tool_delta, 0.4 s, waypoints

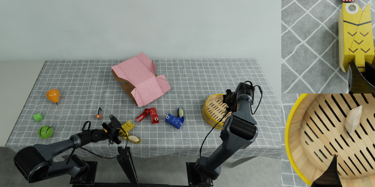R 473 841 476, 4 99 10, -4 10 -99, 53. L -145 893 349, 42 83 36, 66 -1 -75, 12. Camera 939, -2 82 57, 100 2 0

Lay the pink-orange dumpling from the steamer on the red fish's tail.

R539497509497501521501 L500500500500500500488
